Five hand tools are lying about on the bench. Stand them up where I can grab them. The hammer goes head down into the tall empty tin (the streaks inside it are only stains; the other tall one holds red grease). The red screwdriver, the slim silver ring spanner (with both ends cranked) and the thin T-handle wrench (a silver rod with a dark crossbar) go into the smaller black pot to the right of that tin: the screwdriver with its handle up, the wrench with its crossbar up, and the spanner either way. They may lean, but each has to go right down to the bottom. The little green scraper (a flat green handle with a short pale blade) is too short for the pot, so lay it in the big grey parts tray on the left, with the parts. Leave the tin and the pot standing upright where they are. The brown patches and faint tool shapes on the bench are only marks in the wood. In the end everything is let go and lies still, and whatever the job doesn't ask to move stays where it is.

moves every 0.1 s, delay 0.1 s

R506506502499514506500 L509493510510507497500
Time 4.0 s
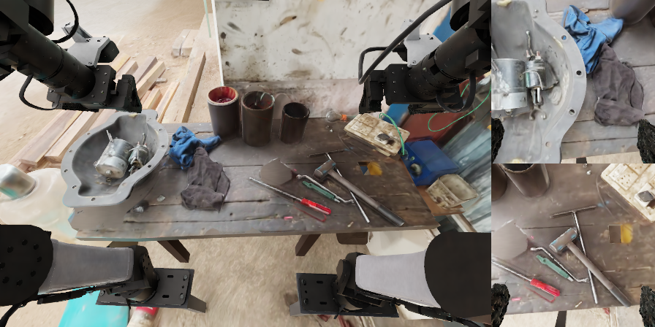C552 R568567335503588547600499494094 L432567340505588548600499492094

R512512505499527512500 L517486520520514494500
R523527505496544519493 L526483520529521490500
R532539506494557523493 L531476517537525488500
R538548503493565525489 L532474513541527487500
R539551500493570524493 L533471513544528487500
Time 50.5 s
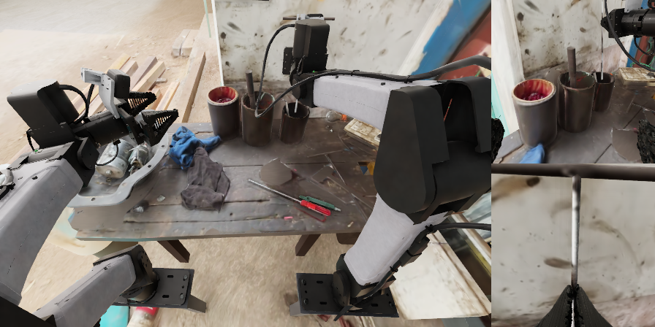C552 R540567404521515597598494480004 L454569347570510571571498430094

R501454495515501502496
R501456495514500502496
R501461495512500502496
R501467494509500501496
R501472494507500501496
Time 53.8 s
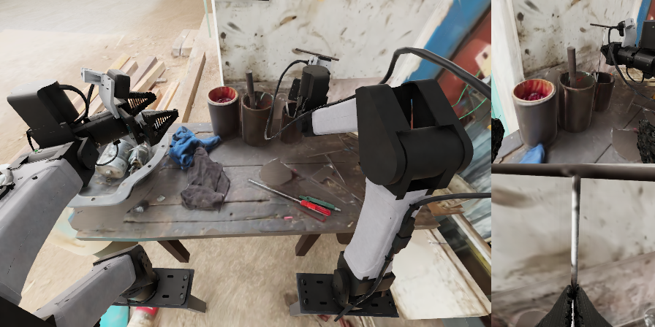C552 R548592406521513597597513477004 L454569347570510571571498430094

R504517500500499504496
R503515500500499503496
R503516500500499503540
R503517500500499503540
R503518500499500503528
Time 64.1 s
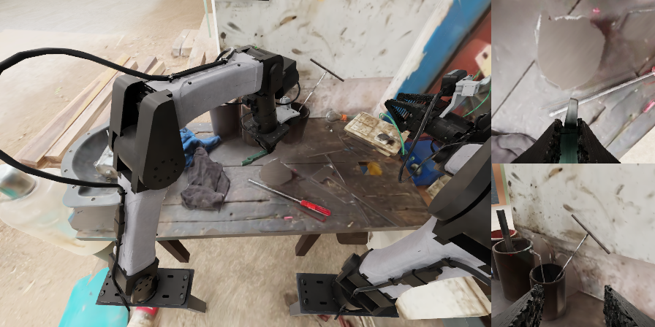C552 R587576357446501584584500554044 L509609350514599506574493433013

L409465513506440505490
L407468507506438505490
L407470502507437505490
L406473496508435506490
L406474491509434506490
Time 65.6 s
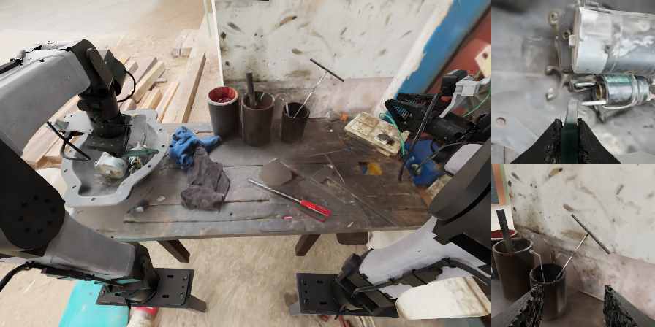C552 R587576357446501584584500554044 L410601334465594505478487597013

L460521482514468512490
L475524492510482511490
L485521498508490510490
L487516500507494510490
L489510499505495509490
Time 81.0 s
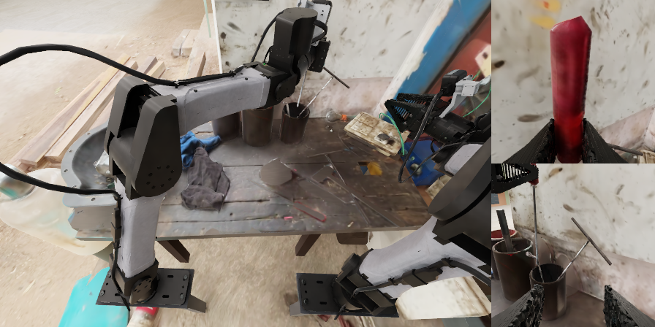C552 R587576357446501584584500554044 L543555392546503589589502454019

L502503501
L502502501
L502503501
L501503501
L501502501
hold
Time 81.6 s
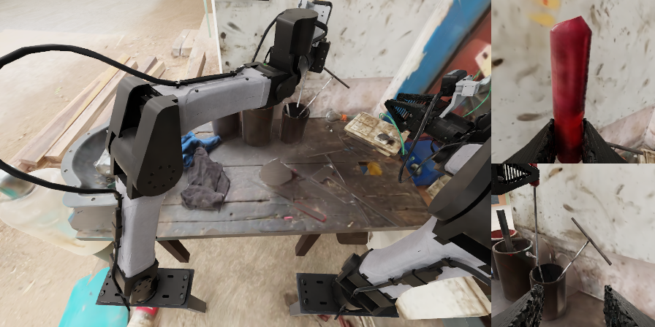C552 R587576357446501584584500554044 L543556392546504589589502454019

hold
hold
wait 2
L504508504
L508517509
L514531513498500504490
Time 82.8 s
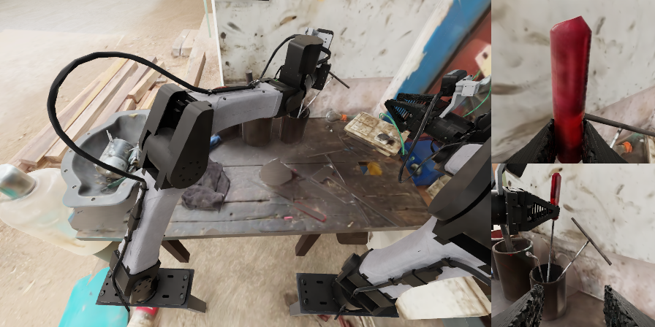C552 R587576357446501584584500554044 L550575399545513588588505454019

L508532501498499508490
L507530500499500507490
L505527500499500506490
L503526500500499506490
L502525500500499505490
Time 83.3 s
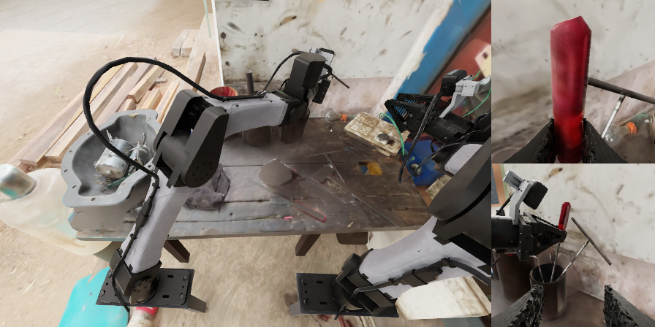C552 R587576357446501584584500554044 L553586400545519587588509453019

L501526499501499505490
L500526498500499504490
L499528497500499504490
L499523497500499504490
L500518497501499504490
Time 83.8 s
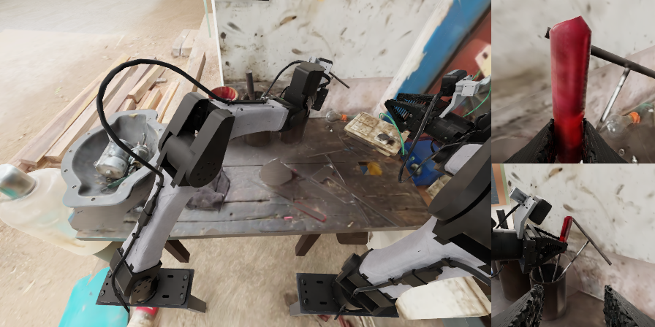C552 R587576357446501584584500554045 L553593400544522587588510453019

L500512498501500503490
L499509498
L499510497501500503540
L499510498501500503540
L499509498501499502531
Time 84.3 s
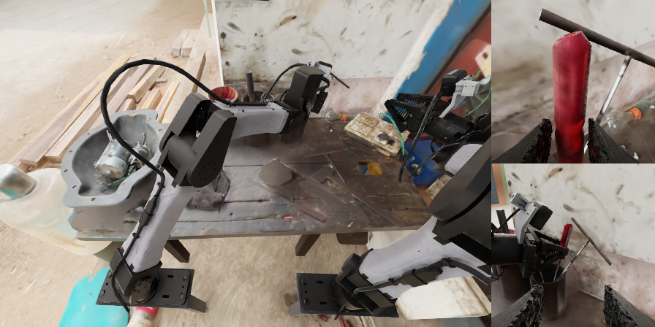C552 R587576357446501584584500554045 L553594400544521587587512453056

L499507498
L500506498
L500504499
L499503500
L499503501
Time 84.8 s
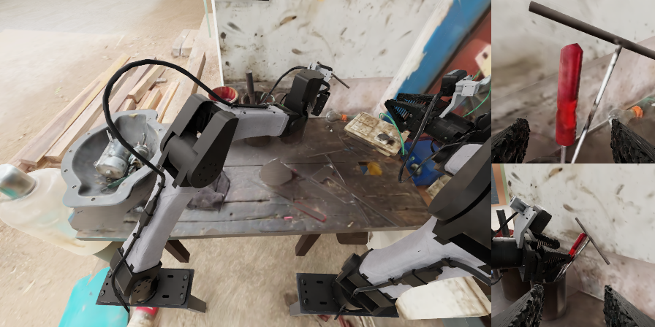C552 R587576357446501584584500554045 L553595399543521588588513454058

L499503501
L499502501
L500503500
L500502500
L499502501
L500502500
L500502500
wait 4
L495494491501500499500
L491487482502500497500
L481473460502504494500
L476440443506509488500
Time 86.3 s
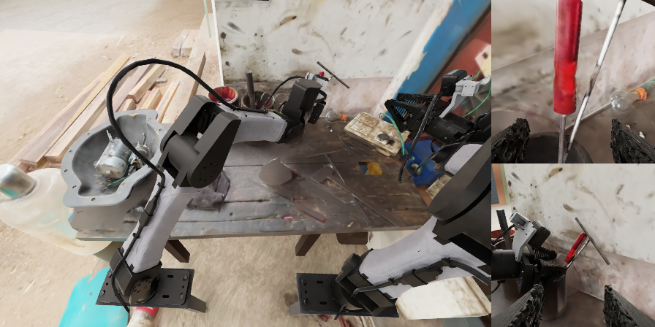C552 R587576357446501584584500554045 L549609394541530586586516452059

L466410435509512482500
L462397437511513477500
L454412439509513479500
L450434440506512483500
L444451444504510487500
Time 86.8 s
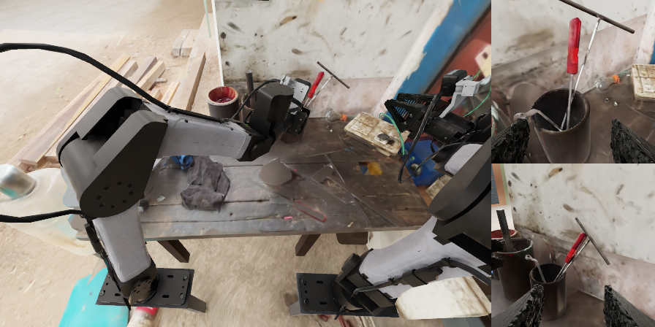C552 R587576357446501584584500554045 L533590371553523582583509445059

L441457447503507489500
L451455457505505490500
L461458465505504490500
L479471478503504493500
L490487487501504496500
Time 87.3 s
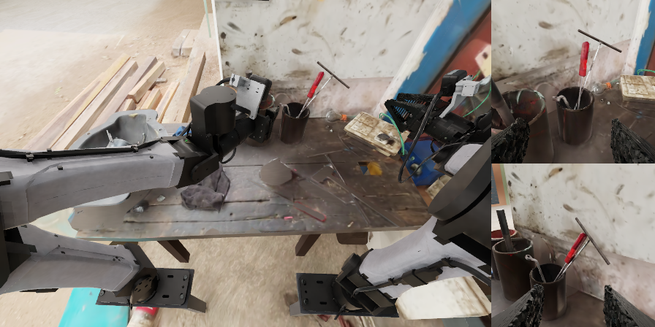C552 R587576357446501584584500554045 L510576354557512581582503442059

L498494492499504498500
L499495493499504498500
L498493494500503498500
L498491494500503497500
L498490495501502497500
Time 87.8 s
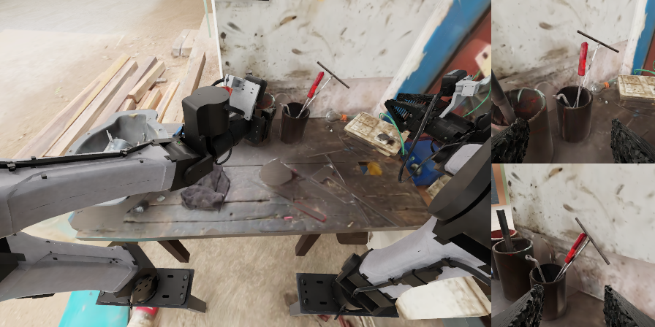C552 R587576357446501584584500554045 L510577353559514580580502441059

L499491496501502498500
L500495497
L500499499
hold
hold
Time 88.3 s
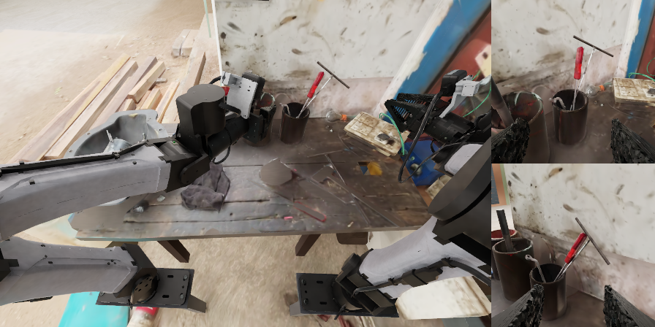C552 R587576357446501584584500554045 L510574352560512579579501439059

hold
hold
hold
hold
hold
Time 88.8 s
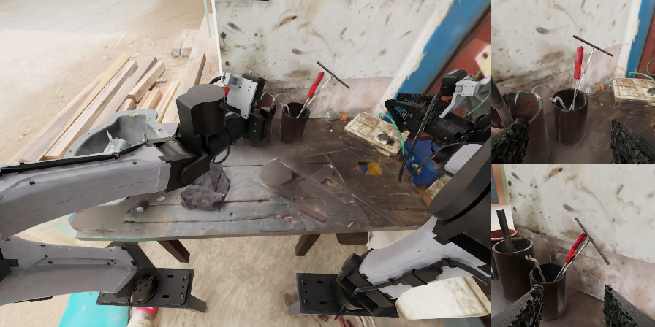C552 R587576357446501584584500554045 L510574352560512579579501439059

hold
hold
hold
hold
hold
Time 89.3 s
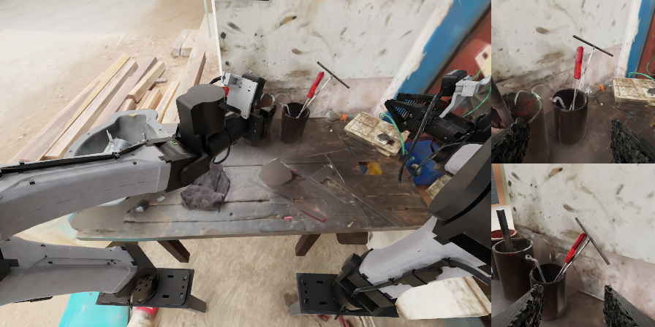C552 R587576357446501584584500554045 L510574352560512579579501439059

hold
hold
hold
hold
hold
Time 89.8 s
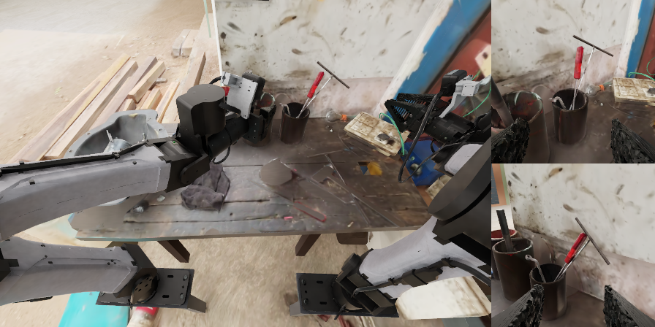C552 R587576357446501584584500554045 L510574352560512579579501439059

done
